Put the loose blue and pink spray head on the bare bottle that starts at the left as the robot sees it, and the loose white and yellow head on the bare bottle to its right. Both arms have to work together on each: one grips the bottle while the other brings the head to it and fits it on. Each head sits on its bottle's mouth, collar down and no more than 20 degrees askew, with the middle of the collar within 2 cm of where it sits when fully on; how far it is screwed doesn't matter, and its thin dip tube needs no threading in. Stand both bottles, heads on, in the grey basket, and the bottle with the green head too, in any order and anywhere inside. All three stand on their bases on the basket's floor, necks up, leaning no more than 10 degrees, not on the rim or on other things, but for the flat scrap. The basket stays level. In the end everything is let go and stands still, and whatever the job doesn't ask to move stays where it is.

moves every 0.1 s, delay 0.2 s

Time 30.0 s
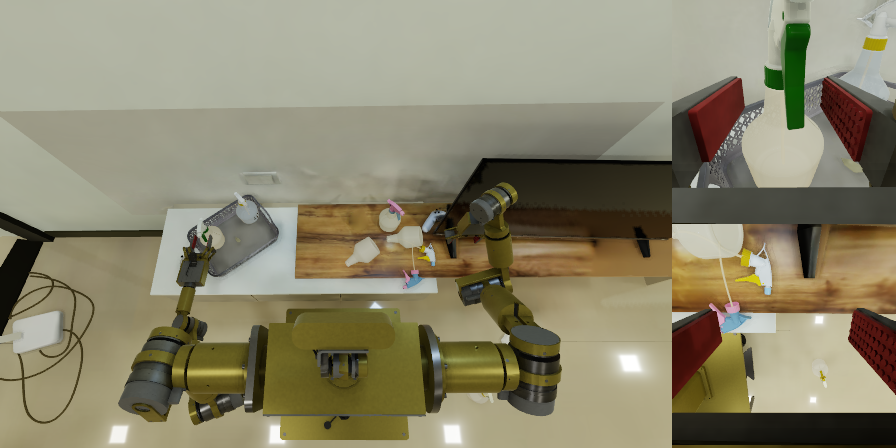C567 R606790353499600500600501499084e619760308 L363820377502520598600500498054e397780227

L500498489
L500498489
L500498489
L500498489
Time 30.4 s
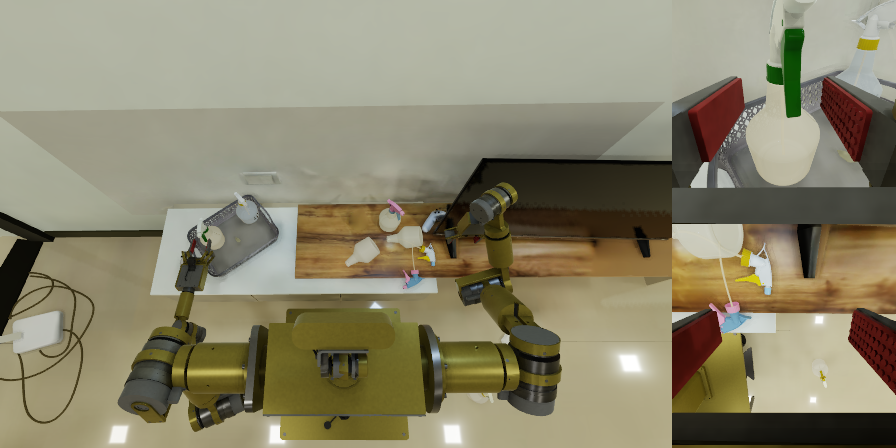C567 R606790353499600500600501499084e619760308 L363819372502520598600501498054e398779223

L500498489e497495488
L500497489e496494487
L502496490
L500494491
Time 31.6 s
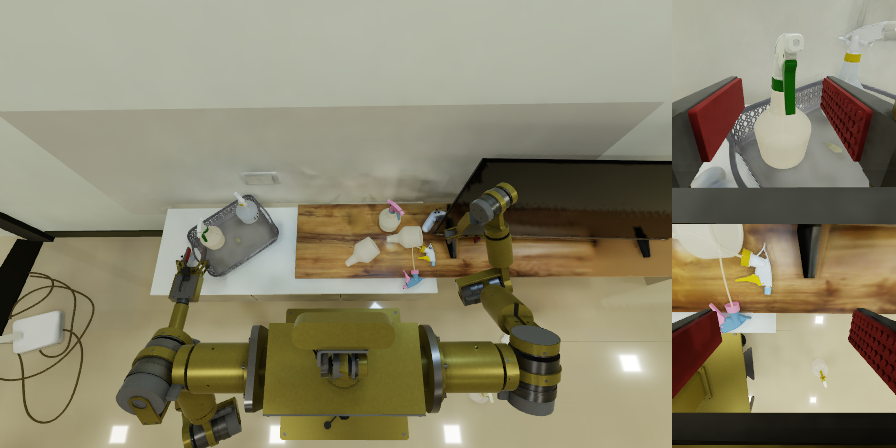C567 R606790353499600500600501499084e619760308 L363811361502520598600500498054e397773211

L501491493
L501492493
L500491494e494493490
L500491494e494493490
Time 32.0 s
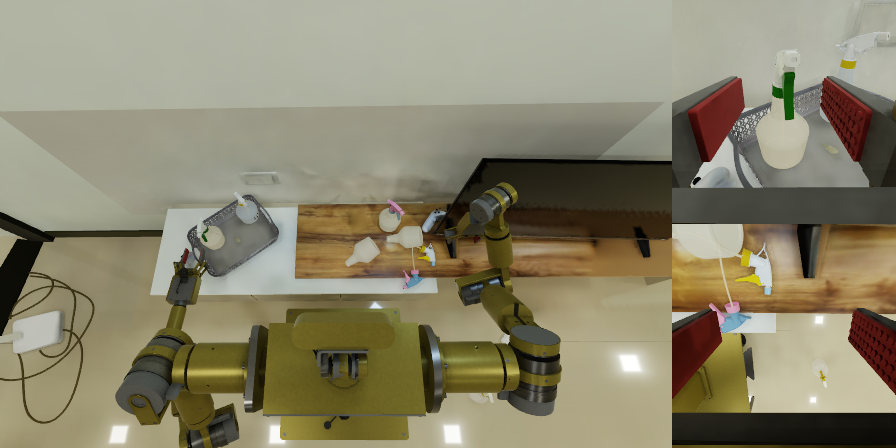C567 R606790353499600500600501499084e619760308 L363808359502520598600500498054e397771208

L501495496
hold
hold
hold
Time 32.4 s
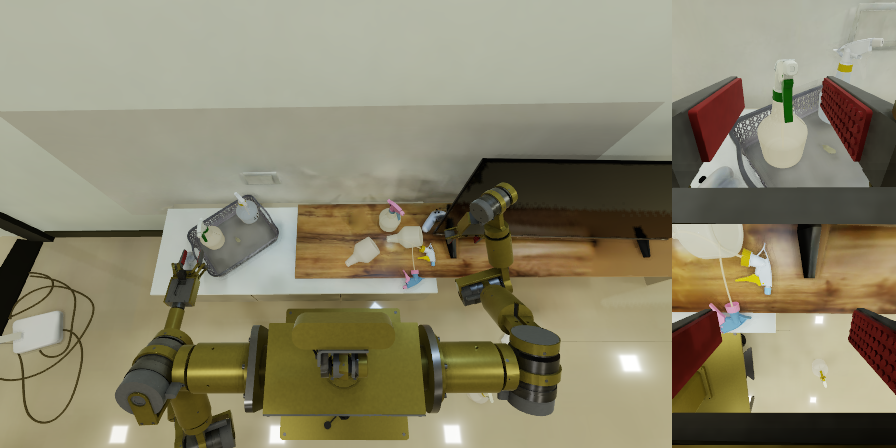C567 R606790353499600500600501499084e619760308 L363805357502520598600500498054e395769204

L505501504500501501500e499501502
L521501513501505503500e499506508
L543499524503511505500e499511516
L565497534505516508500e498516524
L586493541508521512500e498520532
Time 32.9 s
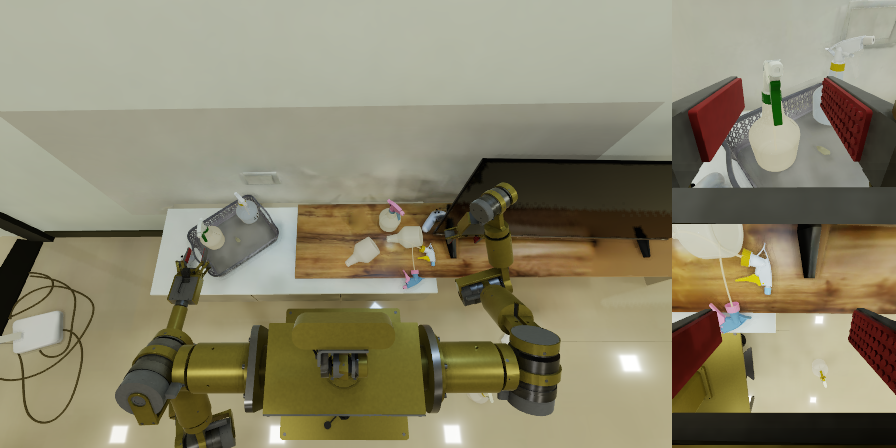C567 R606790353499600500600501499084e619760308 L369805360507519598600503493054e395770207

L605488542511525515500e499521540
L620481538514528518500e499522546
L635475530517532520500e499520553
L645473517521535524500e499518561
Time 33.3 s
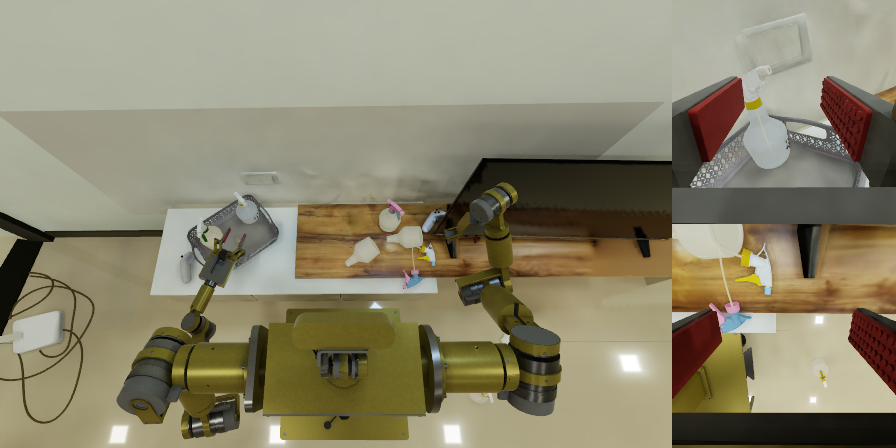C567 R606790353499600500600501499084e619760308 L403803374532512594592522466054e394777219

L646473501526536527500e500514565
L643477483530538528500e500509569
L632489467533539530500e501502571
L614501455536539532500e502496571
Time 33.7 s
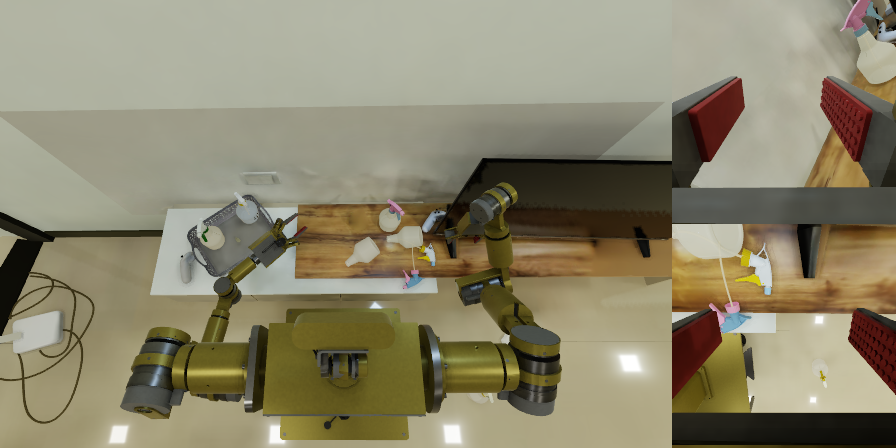C567 R606790353499600500600501499084e619760308 L472792378577505563542571443054e395785247

L592516450538538532500e502490571
L568530450538537532500e503484567
L542542458538536533500e504479565
L517550471537535532500e504475559
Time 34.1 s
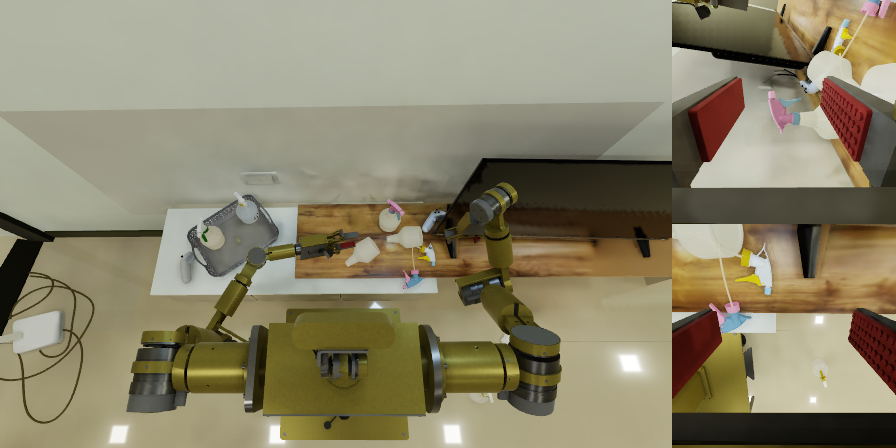C567 R606790353499600500600501499084e619760308 L518796357595526517476596489054e396783277

L496550489535532530500e504472554
L482548501531528528500e503472545
L472541512527524526500e503473538
L468532520523520523500e503476531
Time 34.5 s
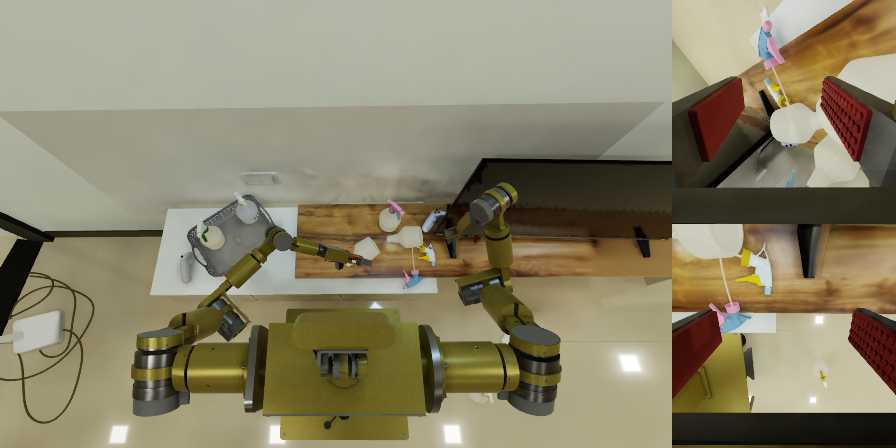C567 R606790353499600500600501499084e619760308 L523818346576565497448563557054e398773301

L470523521519516519500e503479524
L476514519514511514500e502484517
L486507512507506508500e502491510
L495502505502502503500e502497503
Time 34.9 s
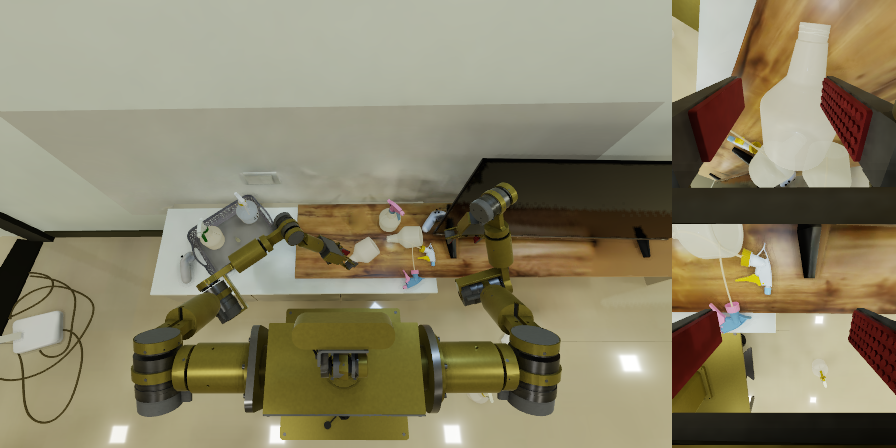C567 R606790353499600500600501499084e619760308 L510832354551586505454522586054e399763313

hold
hold
hold
hold
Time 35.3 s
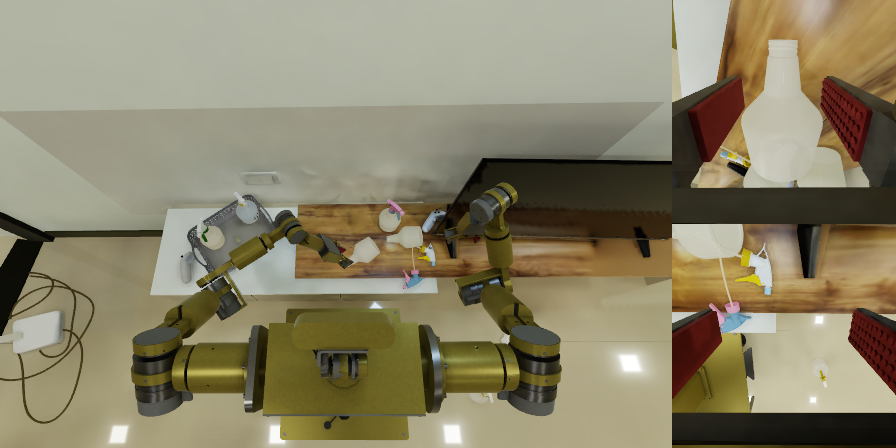C567 R606790353499600500600501499084e619760308 L507834356547588507456516589054e399761315

Re500500500
R499502500500502500500e499501499
R499503500500505500500e499502498
R498505500500506500500e498503498
R497507500500508499500e497504497
R496508499500510499500e497505496
R496510499500512499500e496506495
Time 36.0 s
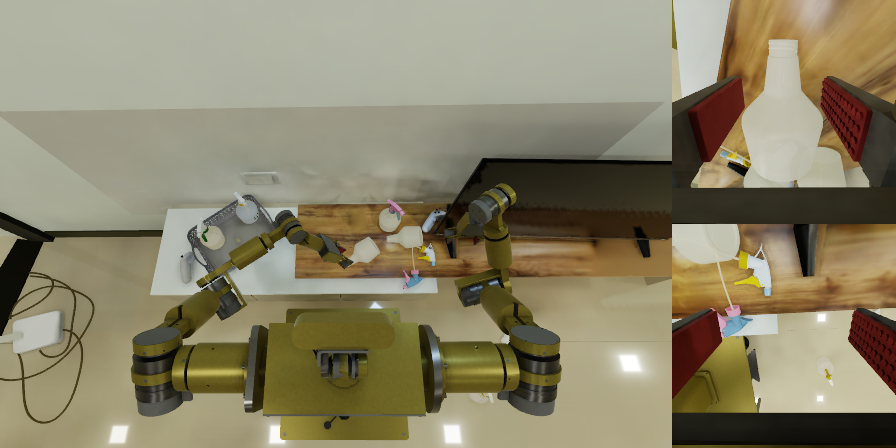C567 R606791353500600500600500491084e618761308 L507834356547588507456516589054e399761315

R496511499500513499500e496506495
R495512498500514499500e495507494
R494513498500516499500e495507493
R493514498500518499500e494508493
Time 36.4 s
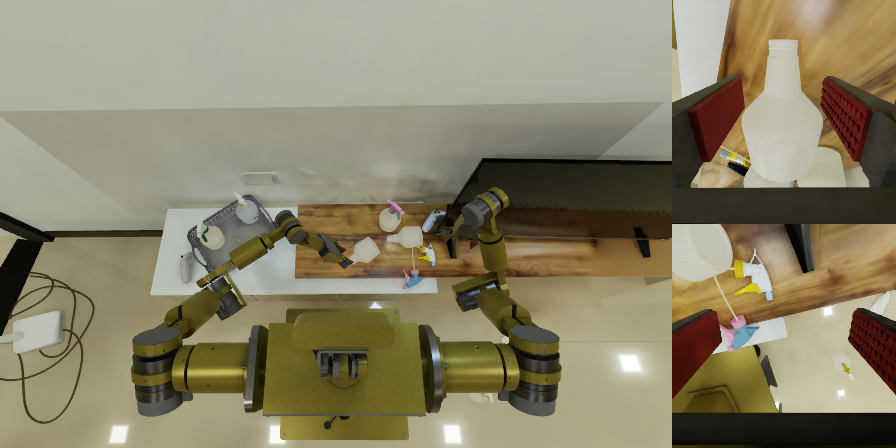C567 R604795353501600500596499472084e616764305 L507834356547588507457516589054e399761315

R493515498500519499500e494509491
R493515498501519499500e494509491
R493516497501520499500e493510489
R492517496501522499500e492510489
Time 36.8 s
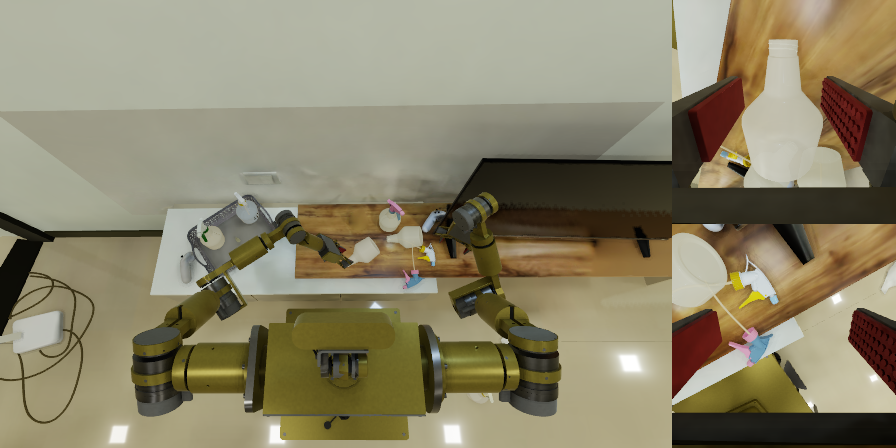C567 R602800352503600500586498449084e614766303 L507834356547588507457516589054e399761315

R492517496501522499500e492510489
R492517496502522499500e493509488
R491517496502523499500e492509487
R491518494502524499500e491509487
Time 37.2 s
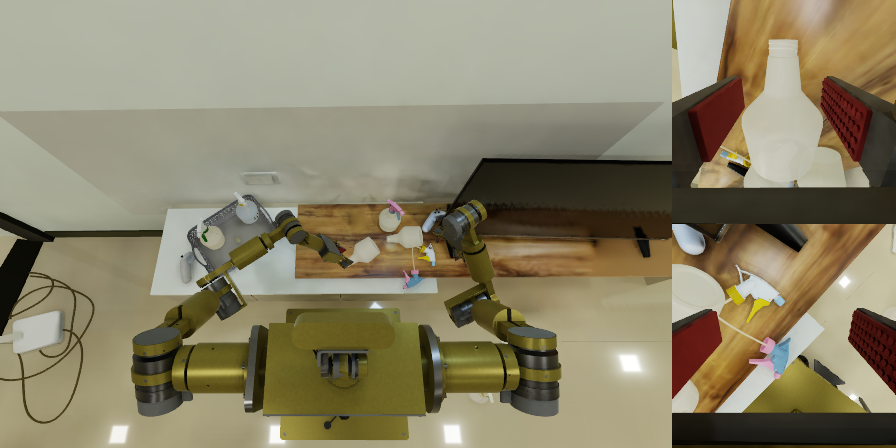C567 R599809351505600502560498420084e611771298 L507834356547588507457516589054e399761315

R491517495503524499500e492509487
R491517495503524499500e492509486
R490516495503525500500e491508486
R490515494503524500500e491508486
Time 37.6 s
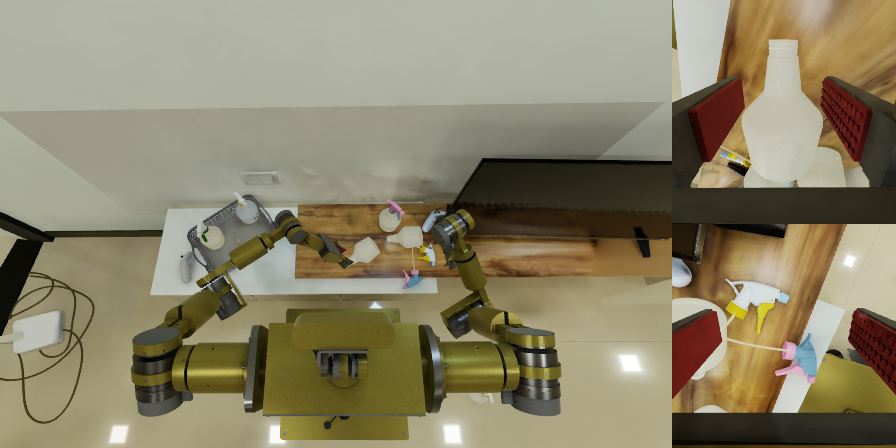C567 R595816350508600504525501403084e607775292 L507834356547588507457516589054e399761315

R490516494503524500500e491508485
R490515494504524500500e491508484
R490514493504524500500e491507484
R490513493504523501500e491507484
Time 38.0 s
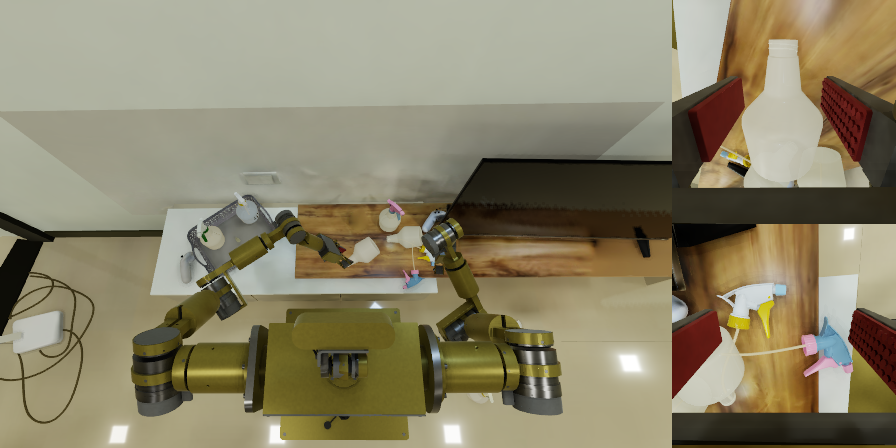C567 R591822348510599506491506401084e604778287 L507834356547588507457516589054e399761315

R490513494505523501500e492506484
R490512494505523501500e492506484
R490511493504522501500e491505485
R490510494505522501500e491505485
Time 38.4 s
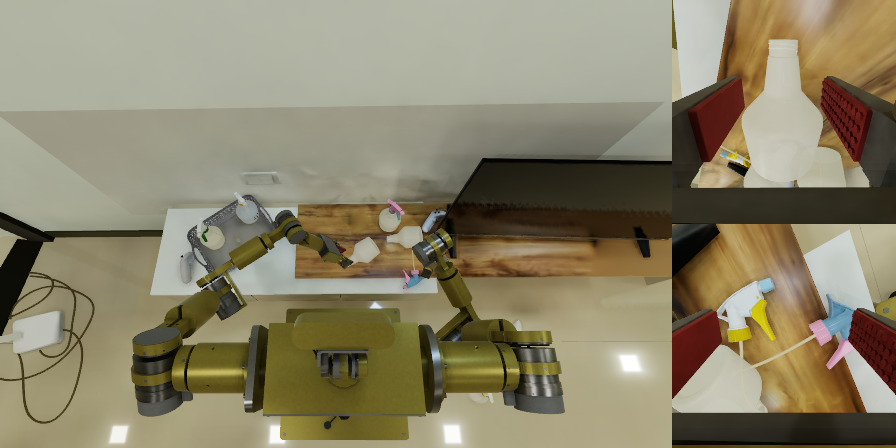C567 R587828346513599509451514414084e599782279 L507834356547588507457516589054e399761315

R490509494505521502500e492504485
R490509494504519502500e493504486
R491508495505519502500e493503487
R491506494505518502500e493503486
